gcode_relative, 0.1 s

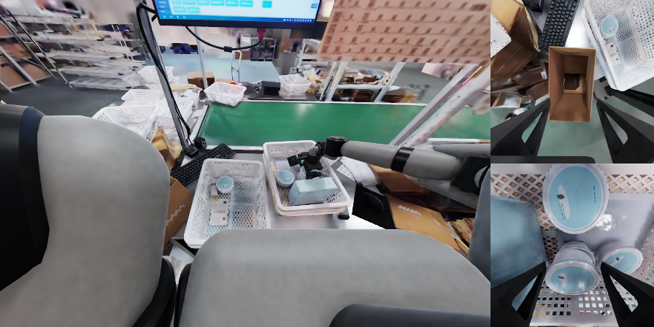R 510 -249 151, 6 0 -100, 99 8 6, 89. L 310 438 348, 30 -15 -94, -44 -90 1, 77. Base. Camera 64 62 677, 69 -1 -73, 0 -100 2

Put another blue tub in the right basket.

T1 G91 G1 X0.0 Y0.0 Z0.0 A0.0 B0.0 C0.0 S89.8
T2 G91 G1 X0.0 Y0.0 Z0.0 A0.0 B0.0 C0.0 S77.9
